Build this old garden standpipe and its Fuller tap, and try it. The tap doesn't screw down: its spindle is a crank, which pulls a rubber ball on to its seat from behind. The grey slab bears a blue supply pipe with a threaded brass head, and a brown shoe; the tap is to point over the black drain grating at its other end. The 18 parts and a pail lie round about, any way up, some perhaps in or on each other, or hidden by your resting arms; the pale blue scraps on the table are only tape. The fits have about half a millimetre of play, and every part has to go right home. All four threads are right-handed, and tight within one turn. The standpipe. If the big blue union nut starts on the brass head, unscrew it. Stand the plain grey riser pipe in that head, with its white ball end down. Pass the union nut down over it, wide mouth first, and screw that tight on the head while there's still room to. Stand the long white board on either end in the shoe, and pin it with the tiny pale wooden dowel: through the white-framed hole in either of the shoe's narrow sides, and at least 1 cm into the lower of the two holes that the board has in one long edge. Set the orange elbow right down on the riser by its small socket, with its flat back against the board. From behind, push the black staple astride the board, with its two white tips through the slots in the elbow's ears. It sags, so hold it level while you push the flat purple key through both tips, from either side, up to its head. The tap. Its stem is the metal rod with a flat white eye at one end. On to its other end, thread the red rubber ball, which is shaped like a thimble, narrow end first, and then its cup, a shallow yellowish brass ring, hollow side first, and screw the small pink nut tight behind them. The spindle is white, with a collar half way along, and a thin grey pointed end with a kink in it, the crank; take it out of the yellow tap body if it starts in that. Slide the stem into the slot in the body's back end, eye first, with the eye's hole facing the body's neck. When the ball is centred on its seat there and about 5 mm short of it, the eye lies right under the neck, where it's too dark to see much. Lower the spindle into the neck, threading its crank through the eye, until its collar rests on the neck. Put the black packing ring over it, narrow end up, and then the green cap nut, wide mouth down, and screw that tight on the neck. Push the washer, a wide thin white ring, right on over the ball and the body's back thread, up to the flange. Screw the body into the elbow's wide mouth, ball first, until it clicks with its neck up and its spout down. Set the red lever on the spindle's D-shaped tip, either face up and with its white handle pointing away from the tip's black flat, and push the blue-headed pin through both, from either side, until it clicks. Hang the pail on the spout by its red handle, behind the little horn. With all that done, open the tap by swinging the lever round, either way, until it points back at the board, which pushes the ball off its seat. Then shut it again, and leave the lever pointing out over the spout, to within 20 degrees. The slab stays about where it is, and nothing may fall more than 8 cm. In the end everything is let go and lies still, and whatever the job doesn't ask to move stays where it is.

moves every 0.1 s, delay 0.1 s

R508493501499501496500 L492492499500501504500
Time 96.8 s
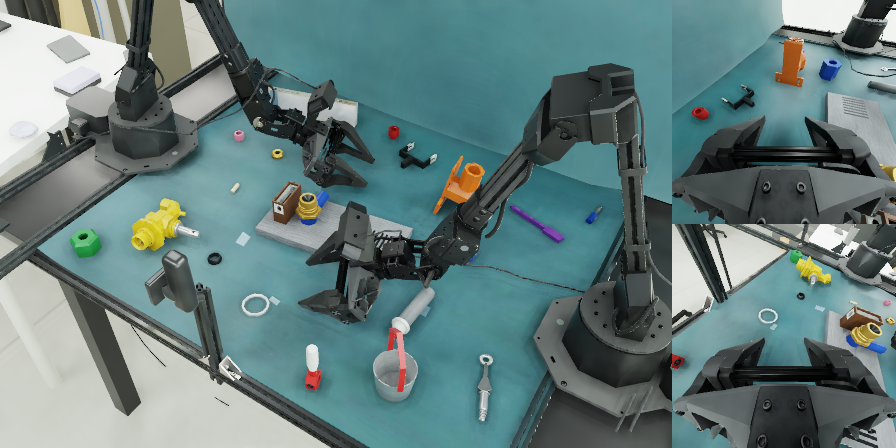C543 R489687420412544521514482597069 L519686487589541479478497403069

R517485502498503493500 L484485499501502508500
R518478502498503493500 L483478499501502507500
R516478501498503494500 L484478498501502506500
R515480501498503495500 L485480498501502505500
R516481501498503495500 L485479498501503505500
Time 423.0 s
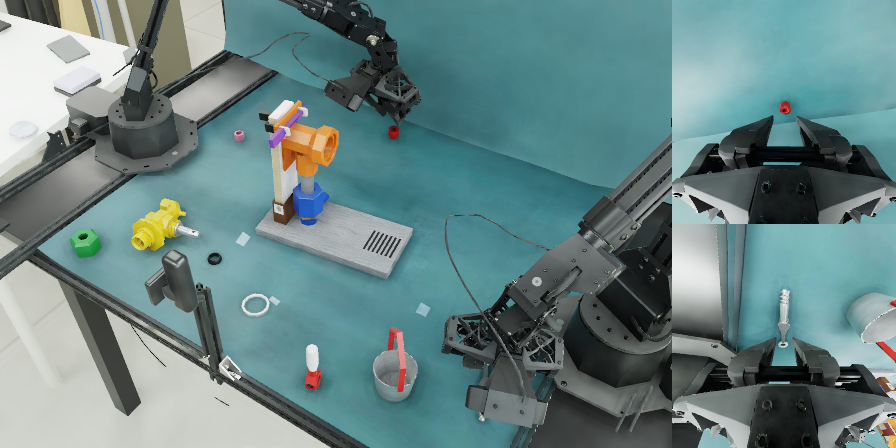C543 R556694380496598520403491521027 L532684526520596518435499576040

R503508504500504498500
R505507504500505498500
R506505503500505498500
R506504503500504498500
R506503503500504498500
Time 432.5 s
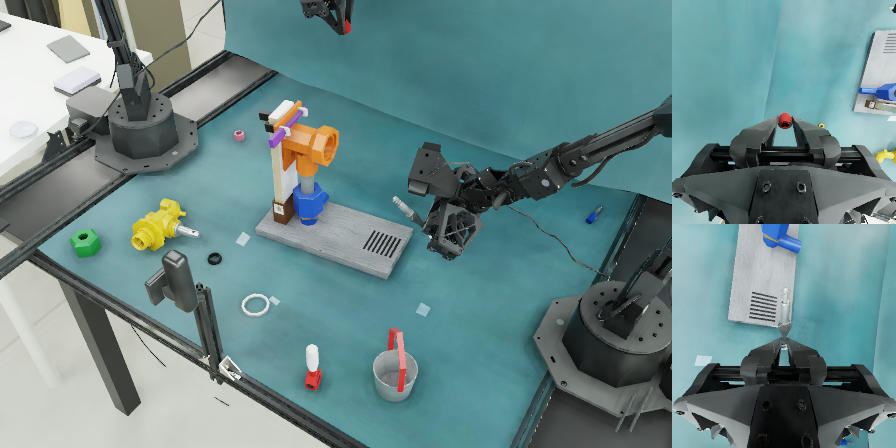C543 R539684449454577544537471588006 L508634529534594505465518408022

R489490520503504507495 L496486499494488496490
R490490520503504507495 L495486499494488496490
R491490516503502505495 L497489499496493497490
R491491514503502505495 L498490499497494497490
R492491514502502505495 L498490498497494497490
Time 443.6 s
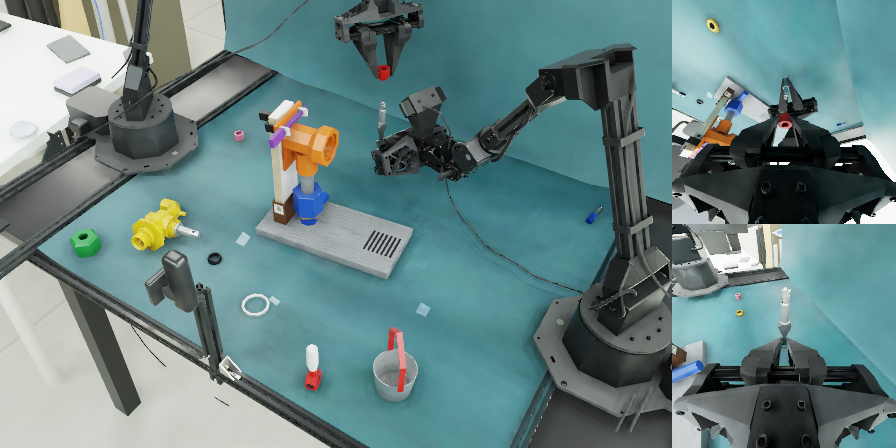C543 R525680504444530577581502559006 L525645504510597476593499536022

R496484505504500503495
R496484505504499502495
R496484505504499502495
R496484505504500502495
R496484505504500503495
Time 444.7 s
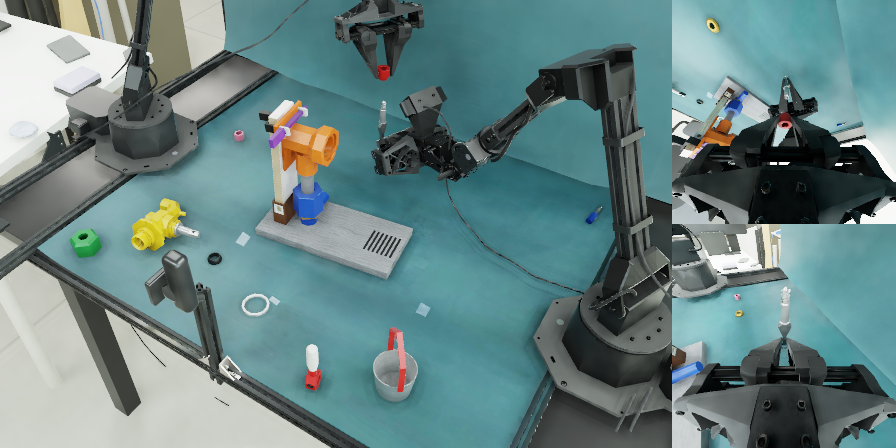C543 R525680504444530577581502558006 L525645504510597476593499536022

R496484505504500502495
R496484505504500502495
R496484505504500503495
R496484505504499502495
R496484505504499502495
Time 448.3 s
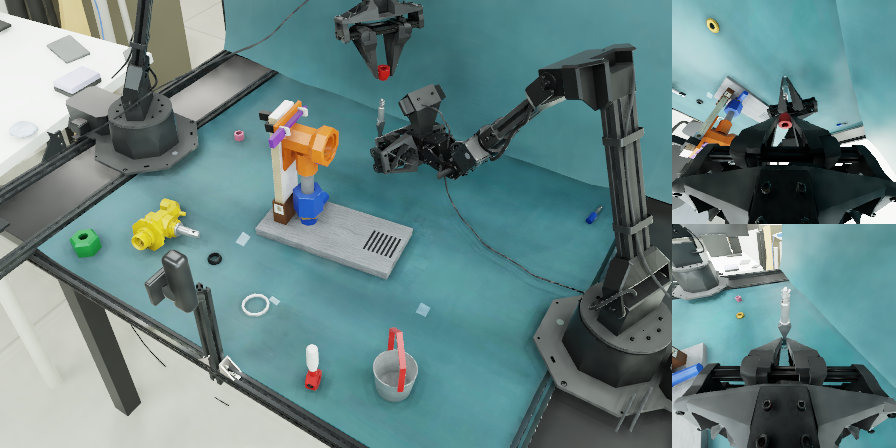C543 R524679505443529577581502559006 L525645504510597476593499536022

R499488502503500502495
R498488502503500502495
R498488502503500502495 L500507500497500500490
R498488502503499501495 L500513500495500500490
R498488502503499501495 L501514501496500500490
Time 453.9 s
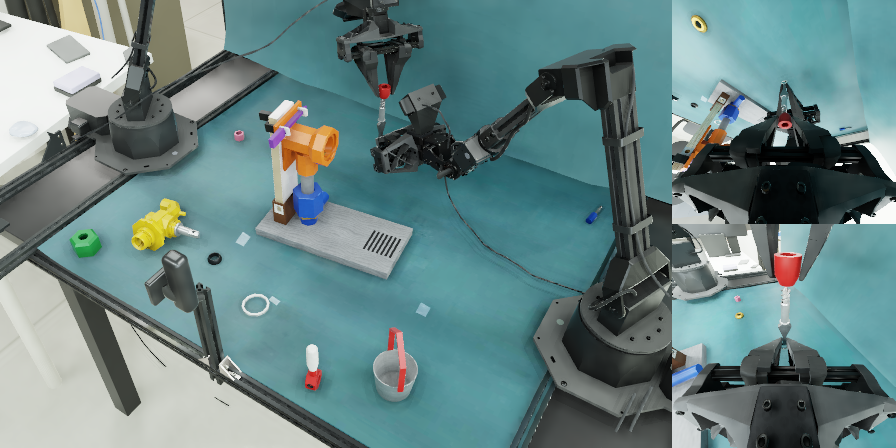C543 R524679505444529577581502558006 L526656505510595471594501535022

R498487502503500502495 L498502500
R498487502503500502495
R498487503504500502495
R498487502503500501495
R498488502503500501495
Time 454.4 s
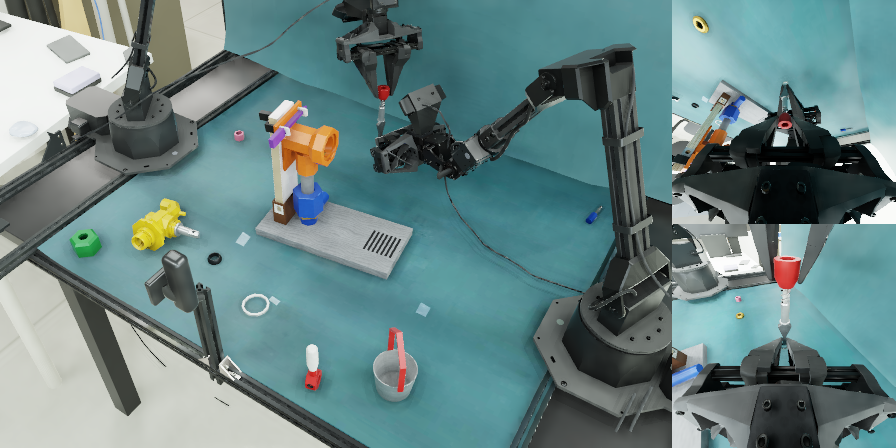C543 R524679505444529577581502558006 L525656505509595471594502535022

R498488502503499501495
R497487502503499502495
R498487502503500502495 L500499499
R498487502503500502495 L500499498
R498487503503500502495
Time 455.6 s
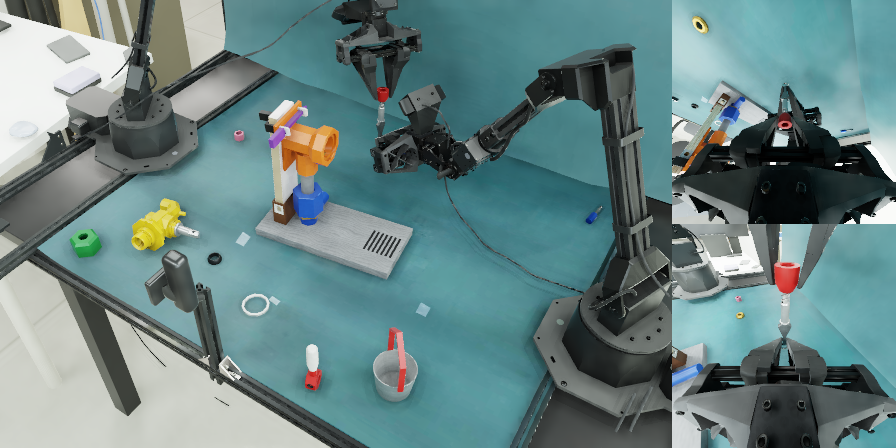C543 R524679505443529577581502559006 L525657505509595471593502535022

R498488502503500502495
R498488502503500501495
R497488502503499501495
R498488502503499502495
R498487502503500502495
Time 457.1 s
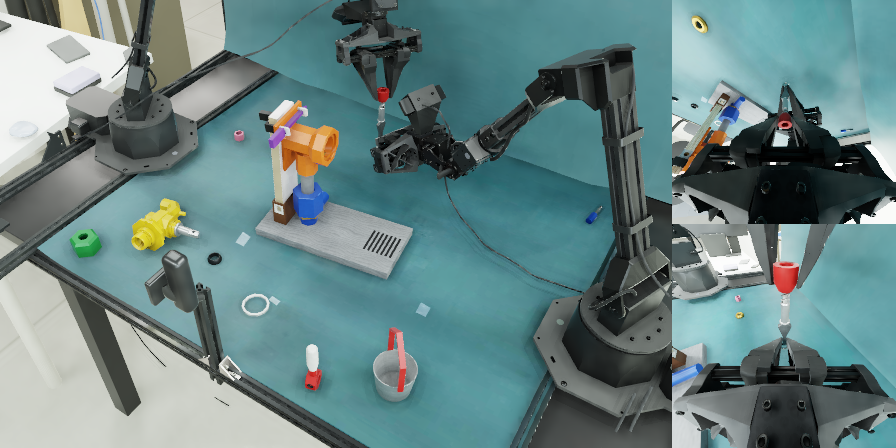C543 R524679505444529577581502559006 L525658505509595471593502536022

R498487502503500502495 L499504500
R498487503503500502495 L499502500
R498487503503500502495 L499502500
R498486503504500502495 L499502500
R498487502503500501495
R498486502503499502495
R497487502503499502495
R497487502504500502495
R497486502504500502495
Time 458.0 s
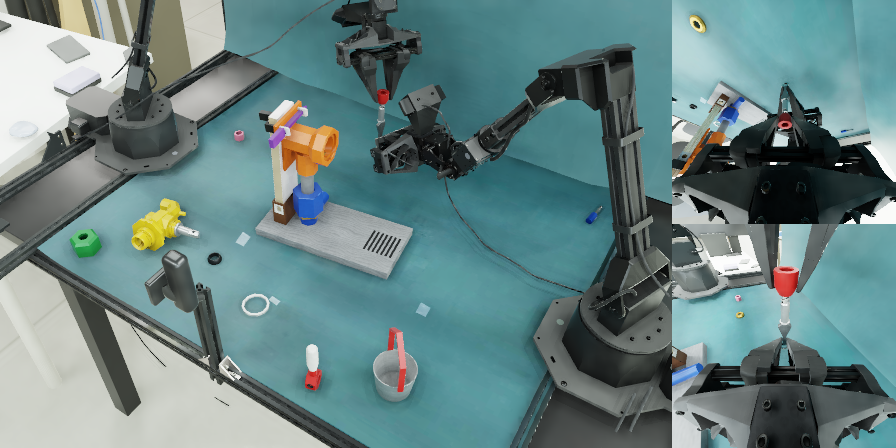C543 R524679505443529577581502559006 L525658505509595471593502536022

R498486503503500502495
R498487502503500502495
R498487502503499501495
R498487502503500502495 L501505500
R497486502503500502495 L500508500
R497486502503500502495 L500511500
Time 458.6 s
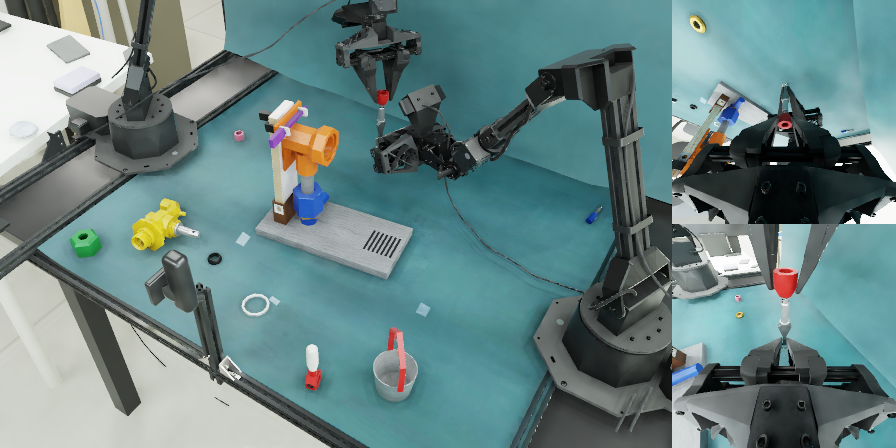C543 R524679505444529577581502558006 L525659505509595471594501535022

R498486503503500502495 L500514499
R497486502504499502495 L500515499
R497486502504499502495 L500516499
R498486503503500502495 L500517500
R498486503503500502495 L500517500
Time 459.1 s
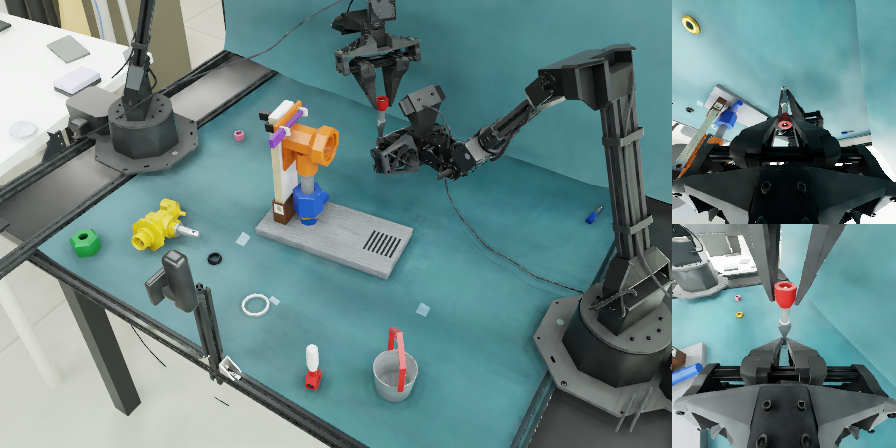C543 R524679505444529577581502559006 L525662505510595471594500535022

R498487503503500502495 L500516499
R498485503503500502495 L500516499
R498486503503500502495 L500515499
R498486503503500502495 L500516499
R498486503504500502495 L500513499
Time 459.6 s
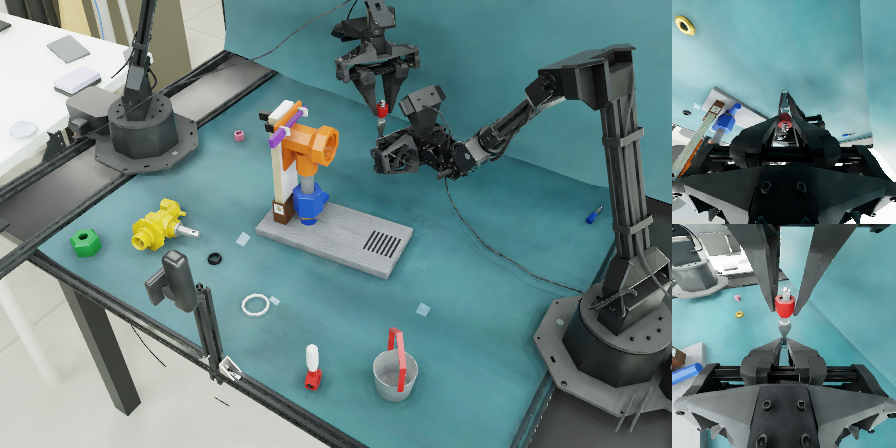C543 R524679505444530577581502558006 L525666504511595472594500535022

R498486503504500502495 L500510499
R498485503503500502495 L499508499
R497486502503499502495 L499508499
R497486502503499502495 L500507499
R498486503503500502495 L500507499
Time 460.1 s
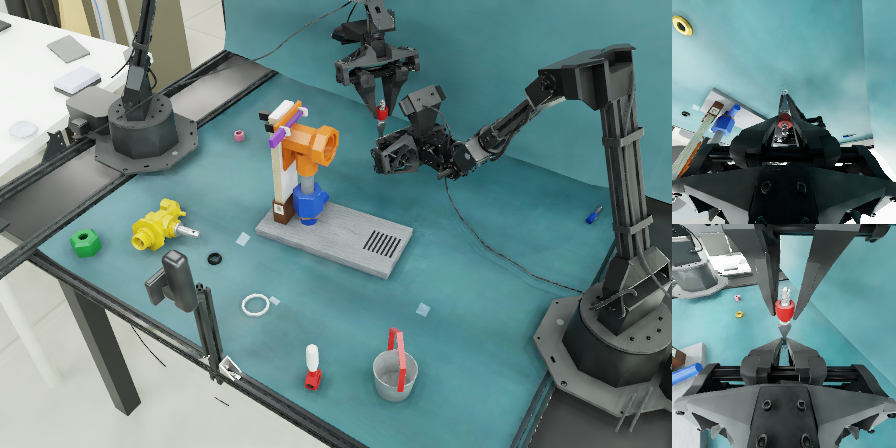C543 R524679505444530577581502559006 L525667504511595471594500535022

R498486503503500502495 L500507500
R497486502504500502495 L500507500
R498486503503500502495 L500507500
R498485503503500502495 L500507500
R498486503504500502495 L500507500
R497486502504499502495 L500507500
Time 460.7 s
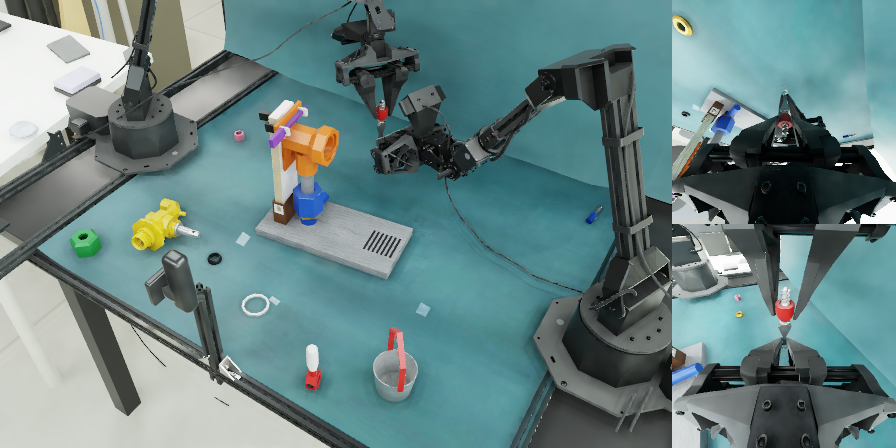C543 R524679505444530577581502558006 L525667504510595471594501535022

R498485503503500502495 L500506500
R497486502503500502495 L500505500
R497486502503500502495 L500504499
R498486503503500502495 L500504500
R498486503503500502495 L500505500
R498486503504499502495 L500503500
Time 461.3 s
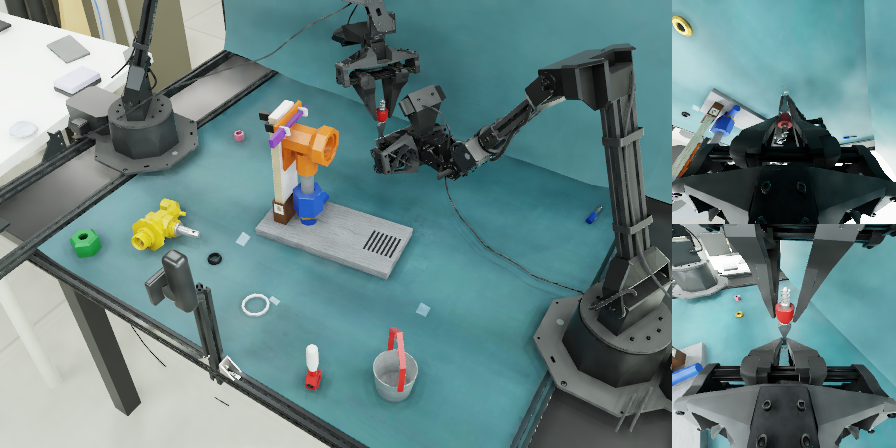C543 R525679505444530577581502558006 L525668504510595471594501535022

R497486503504499502495 L500503500
R497485503504500502495 L500503500
R497485502504500502495 L500503500
R497485502503500502495 L500503500
R498485503503500502495 L500503499
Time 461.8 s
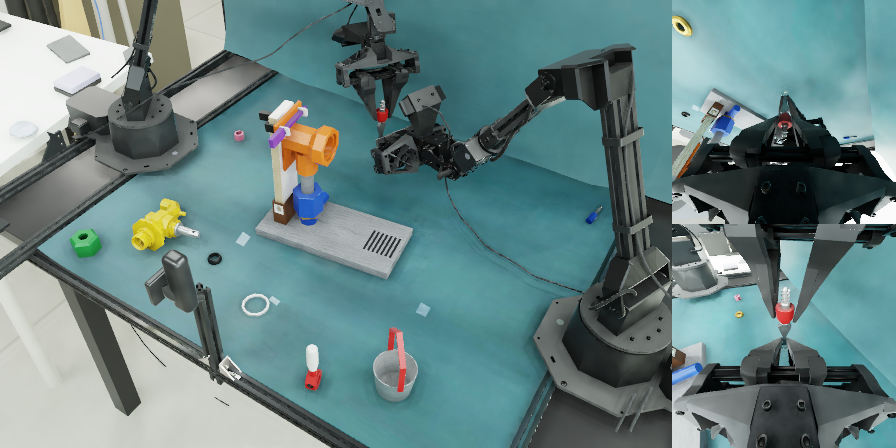C543 R525679505444530577581502558006 L525668504510595471594501535022

R497485503504500502495 L500503500
R498485503504500502495 L500502500
R497485503504500502495 L500502500
R497484503504499502495 L500502500
R497485502504499502495
R497483503504500503495
R497483503504500503495
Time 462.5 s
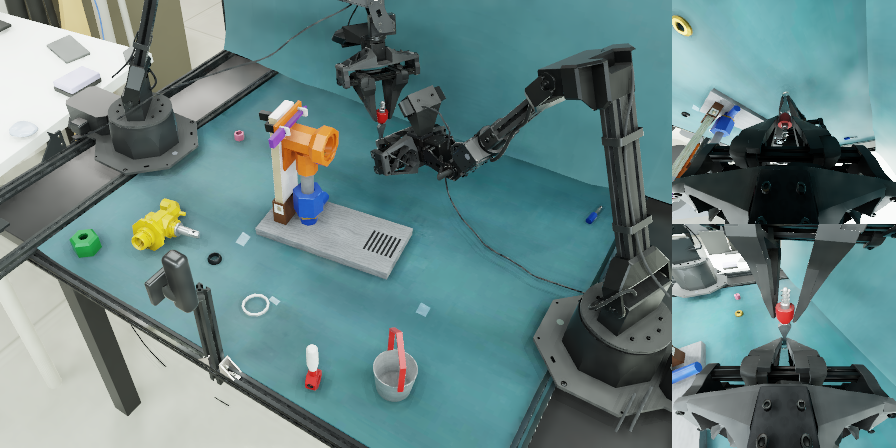C543 R525680505444530577581502559006 L525668504509595471594501535022

R497483503504500503495
R497483504504500503495 L500501500500500501514
R497483504504500503495 L500500500500500501512
R497483504504500503495 L500500500500500500509
R497484503504500502495 L502496501
R497483504504500502495 L502495501
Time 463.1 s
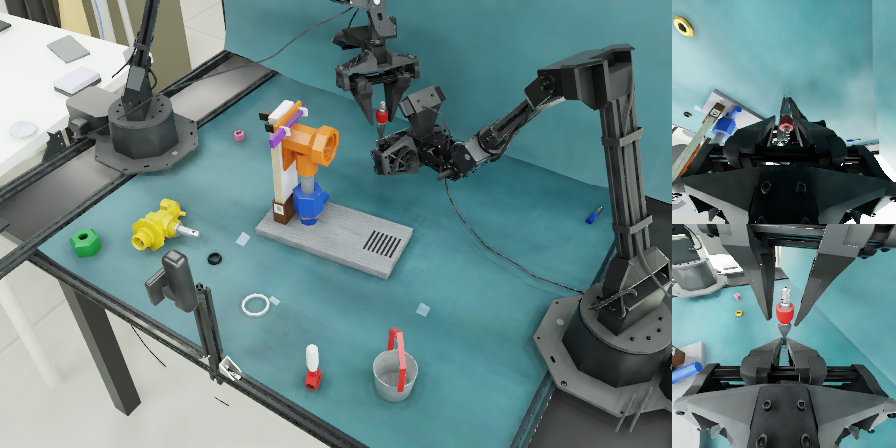C543 R525680505444530577581502558006 L524670504507595471594503535032

R497483503504499502495 L502495502
R497484503504499502495 L502495501
R497483503504499502495 L502495501
R497483503504500503495 L502495501
R497483504504500503495 L502495501
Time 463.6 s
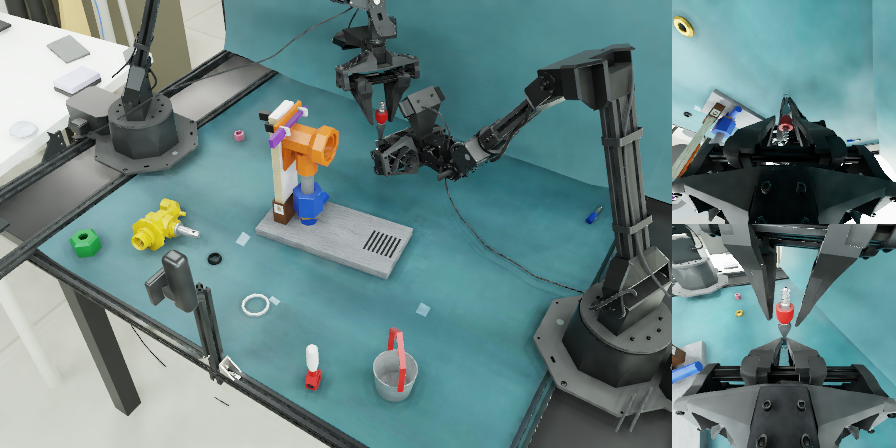C543 R524680505443530577581501559006 L524670504507595471594503535032

R497483503504500502495 L502495502
R497484504504500502495 L502495502
R497484504504500502495 L502496501
R497483503504499502495 L502496501
R497484503503500502495 L501496501
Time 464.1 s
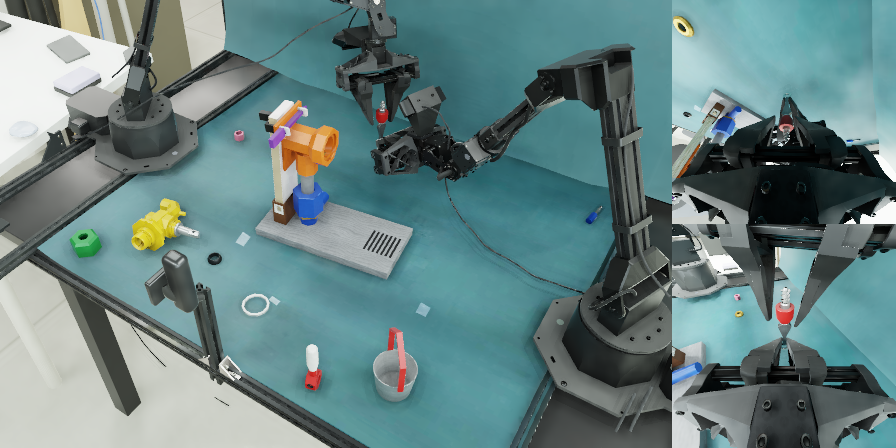C543 R525680505444530577581502559006 L524670504507595471594503535032

R497484504504500502495 L501496500
R497483504504500502495 L501496500
R497483503504499502495 L501496500
R496483503504499502495 L501496501
R497483504504500502495 L501496501
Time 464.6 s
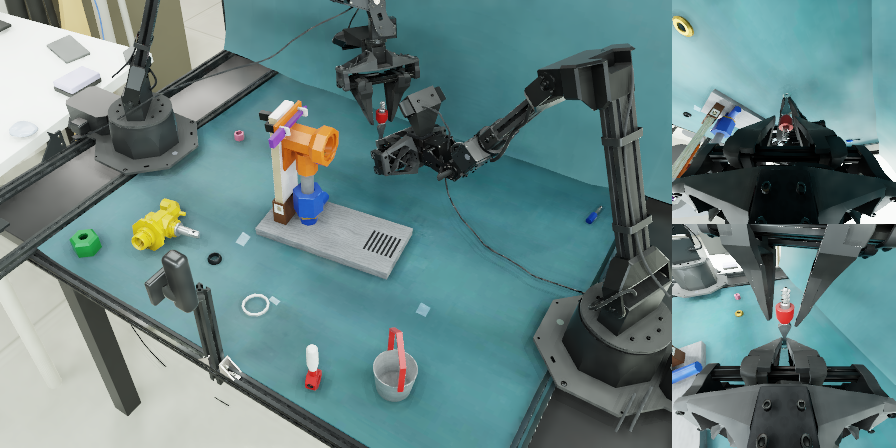C543 R524680505444530577581502559006 L525670504508595471594503535032

R497483503504500503495 L501496501
R497483504504500503495 L501496500
R497483504504500502495 L501496500
R497484503504500502495 L501496500
R497484503504499502495 L501496500
R496484503504499502495 L501497500
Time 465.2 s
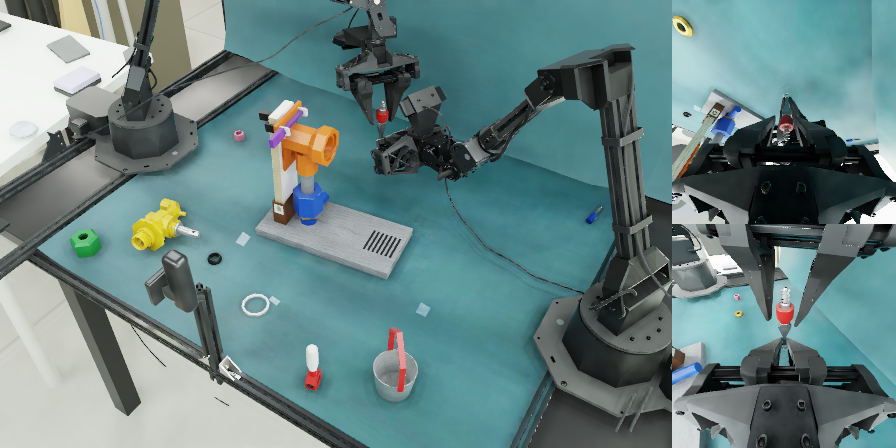C543 R525680505444530577581502558006 L525669504508595471594503535032

R497483503504499502495 L501498501
R497483503504500502495
R497483503504500502495
R497483504504500503495
R497484503504499502495
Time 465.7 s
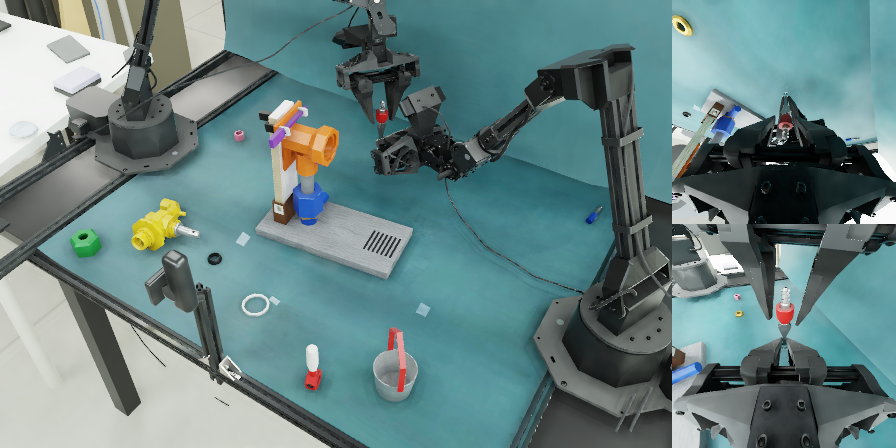C543 R525680505444530577581502558006 L525669504508595471594502535032

R497484503504499502495
R497484504504500502495
R497484503504500502495
R497484503503500502495
R497483503504500502495
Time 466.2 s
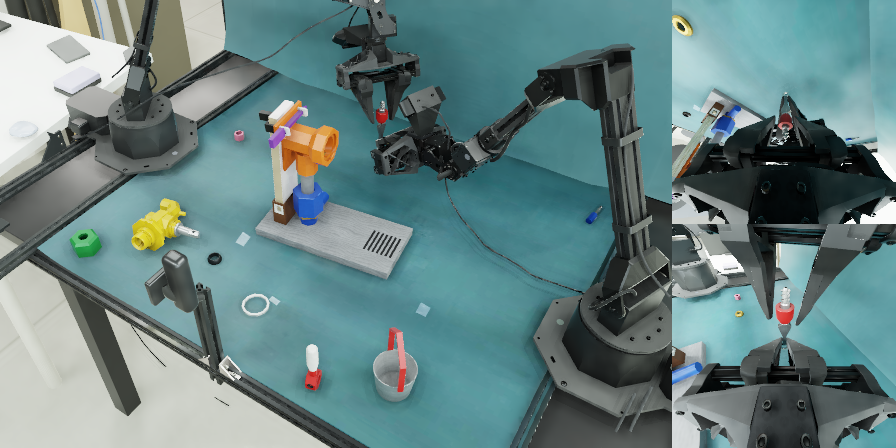C543 R525680505444530577581502558006 L525669504508595471594502535032

R497484503504500502495
R497483503504499502495
R496483503504499502495
R497483503504499502495
R496483503504500503495
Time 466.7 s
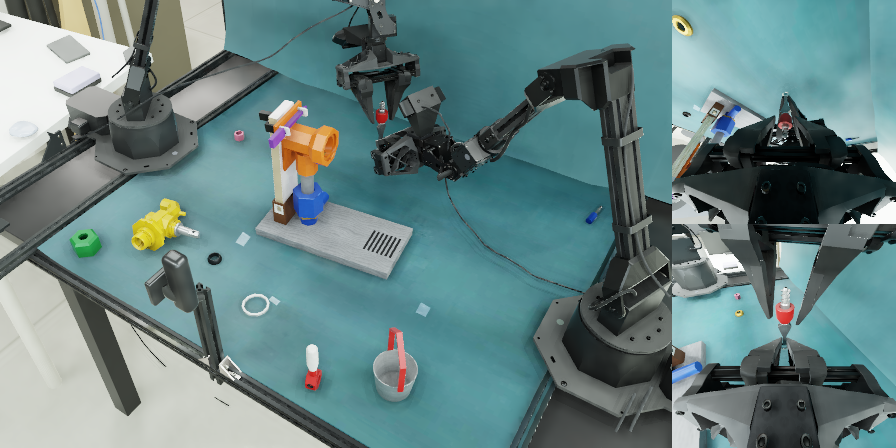C543 R524680505444530577581501559006 L525669504508595471594502535032

R497483503504500503495
R497483504504500503495
R497484503504499502495
R497484503504499502495
R497484504504500502495
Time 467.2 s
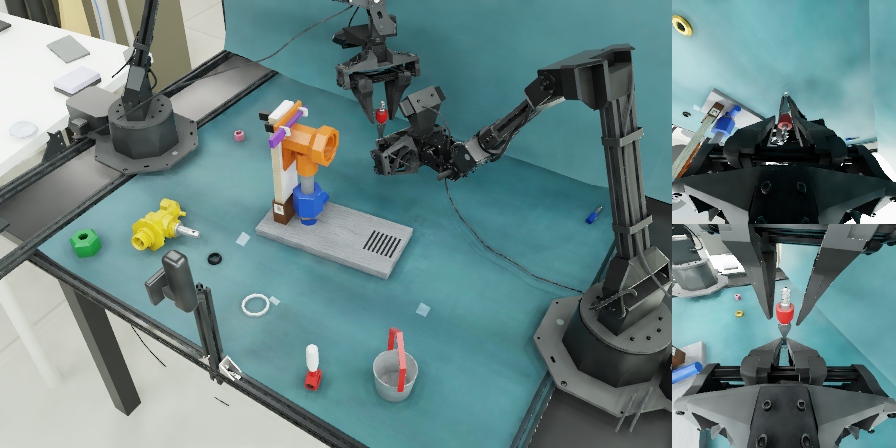C543 R524680505443530577581501559006 L525669504508595471594502535032

R497484503503500502495
R497484503503500503495 L499490503
R497483504504500502495 L498479507
R497483504504500502495 L497476508
R497483503504500503495 L497478509
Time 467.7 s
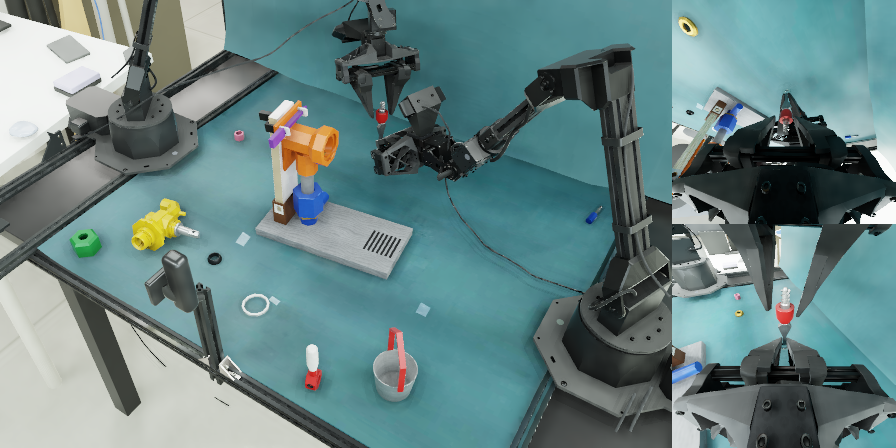C543 R525680505444530577581502558006 L524664505509595471594502534032

R497483503504499503495 L487478509503502501505
R497483503504499502495 L476476510504505501505
R497484504504500502495 L478481507504505501500
R497484504504500502495 L472490507504505502500
R497484503504500502495 L464496506505506503500
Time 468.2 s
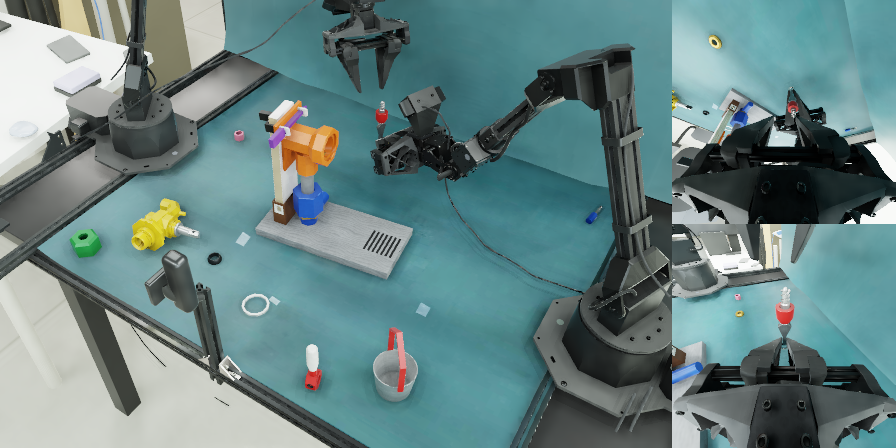C543 R525680505444530577581502558006 L517654508508597475596500529037

R497484503504500502495 L458496506506508502500
R497484503504500502495 L469499504504506502500
R497484503504499502495 L468506502504506503505
R496484503504499502495 L463512502505507503505
R497479503504499502495 L464515502505507503500
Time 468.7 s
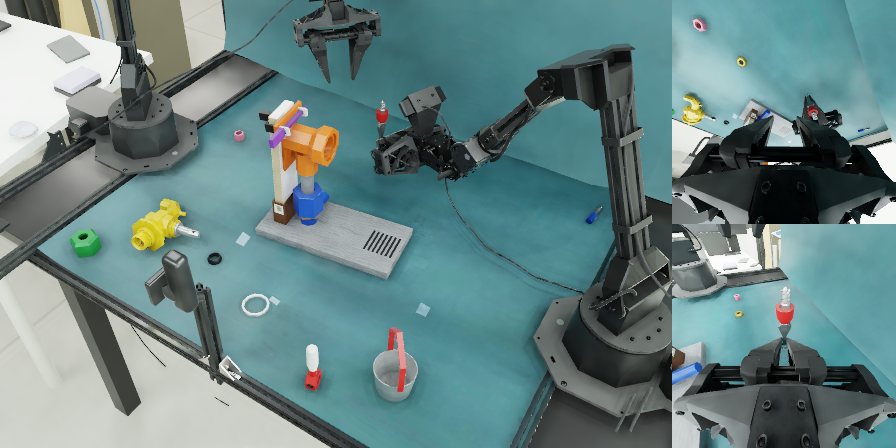C543 R525680505444530577581502558006 L504651511506598481598498522040

R497474503504500502495 L470518501504506503500
R497472503504500502495 L472526501505507503500
R496471504504500503495 L470533502506508503500
R497474504504500503495 L472532501505508503500
R497480503505499503495 L474533501505508503505
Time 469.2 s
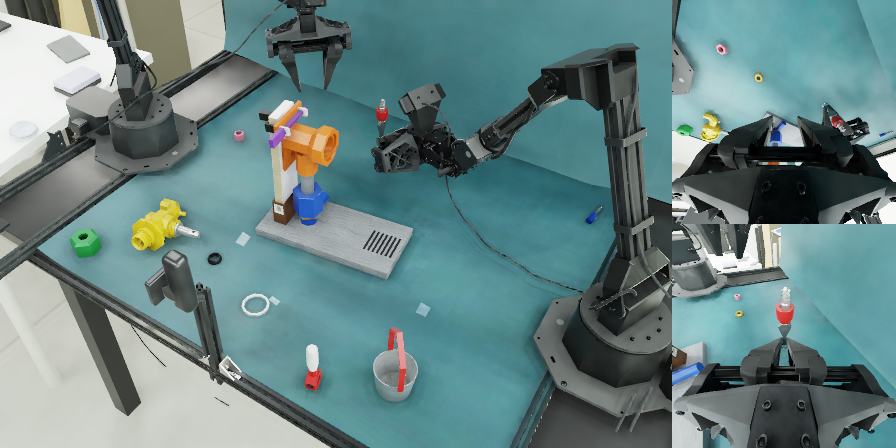C543 R525679505444531577581502558006 L490658512504599488599497511041

R496483504505499503495 L474534502505507503505
R496488504505500503495 L475534502505507504500
R497493503504500503495 L476532501505507504500
R497492504504500503495 L476534501505508504500
R497489503504500502495 L476535501505508504500
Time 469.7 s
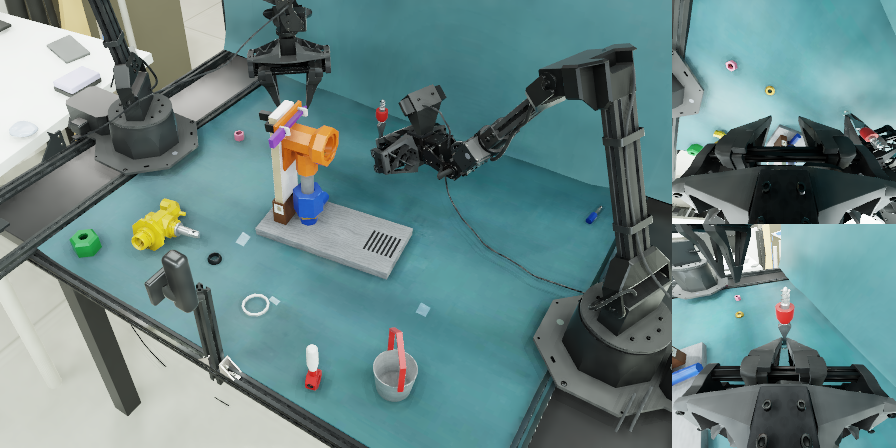C543 R525680505444529577581502558006 L482669513503600494600497502046

R497487503503500502495 L477533501505507504500
R497487503503499502495 L482527501504505503500
R497487502503499502495 L485524501503504504500
R497486503504500502495 L487523501502503504500
R497486503503500502495 L488522501502503504500
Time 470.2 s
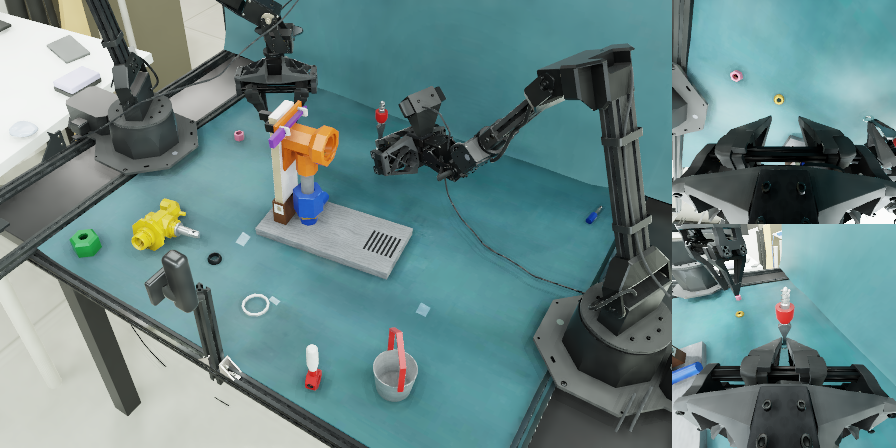C543 R524680505443529577581502559006 L477677513504600499600496496046

R497487503503500502495 L490519500502503504500
R497487503503499502495 L491519500501503505500
R497487503504499502495 L492519500501502505500
R497486503504500502495 L492521500501501505500
R497487503503500502495 L492521500501501505500
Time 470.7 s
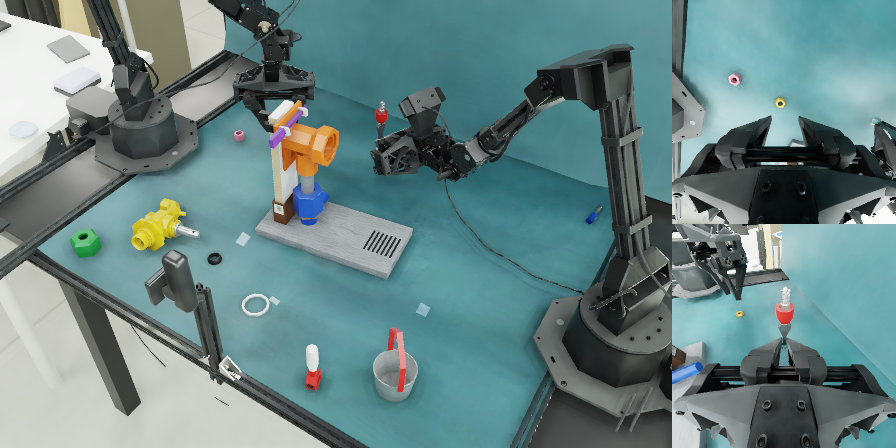C543 R524680505443529577581502559006 L476680514505600500600495494046

R498487503503500502495 L492520500501501505500
R497487503503499501495 L491517500501501506500
R497487503503499501495 L491515500501501506500
R498486504504500502495 L491513500501501505500
R497485504504500502495 L492513500500501505500
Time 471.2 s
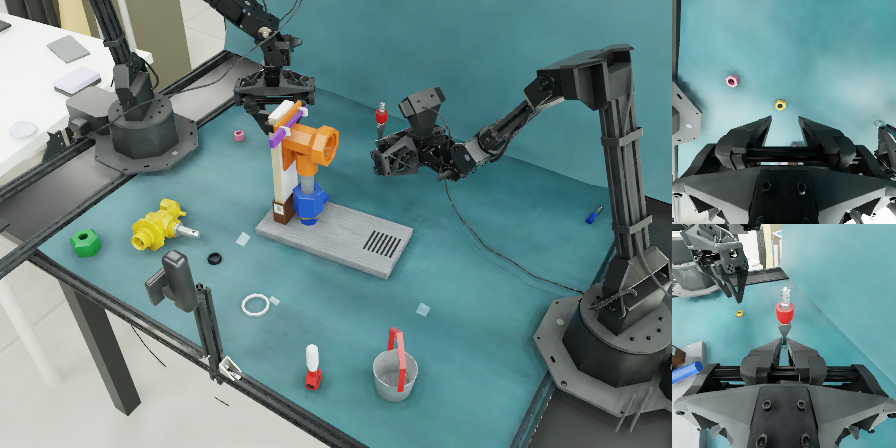C543 R524680505443530577581502559006 L476682514505600500600495494046

R497486503503500502495 L492513500500501505500
R498486503503500502495 L492512499501501505500
R497486503503500502495 L491512500501501506500
R497486504504500502495 L491512500501501506500
R497486503504500502495 L492513500501500505500
R497486503504499502495 L492513500501501505500
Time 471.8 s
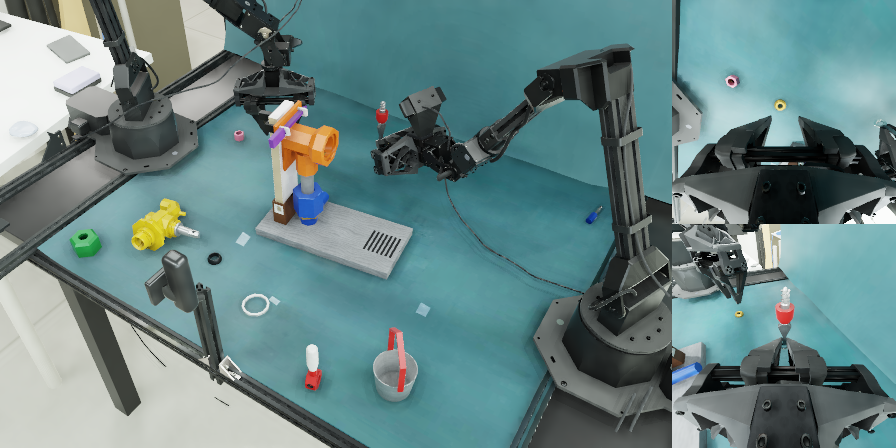C543 R525680505444529577581502558006 L476682514505600500600495494046

R497486503503499502495 L492512500500501505500
R497487503503499501495 L491512500500501506500
R497486503503500502495 L491512500501501506500
R497486504504500502495 L492513500501501505500
R497485504504500502495 L492513500501501505500
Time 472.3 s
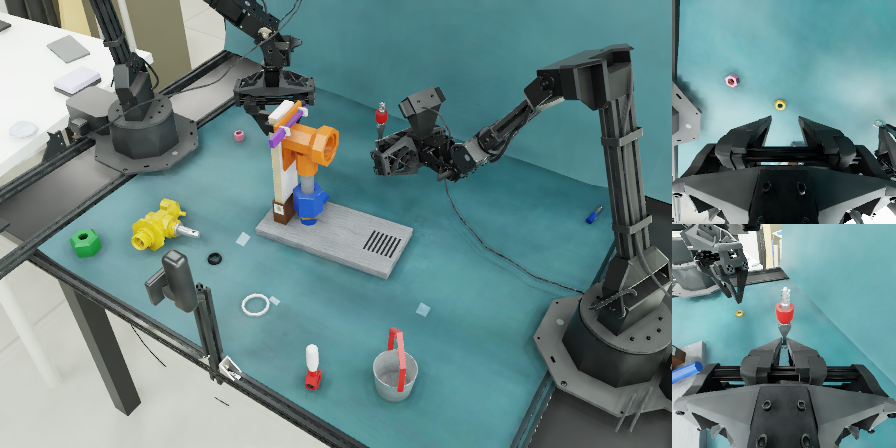C543 R524680505443530577581502559006 L476682514505600500600495493046

R498486504504500502495 L492512500501500505500
R498486503503500502495 L491512500501501506500
R497486503503500502495 L491512500500501506500
R498489503503500501495 L492512500500501505500
R498492502502499501495 L492512500500501505500
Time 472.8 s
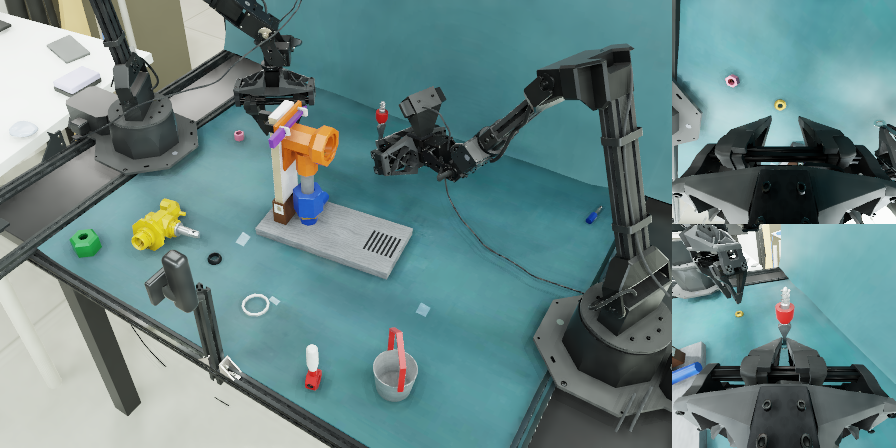C543 R525680505444530577581502558006 L476682513505600500600495494046

R499494501 L492512500501501505500
R499496501501499500495 L492512500501500505500
R500497501 L492512500501501505500
R499495501 L492512501501501505500
R499492502 L492512501501501505500
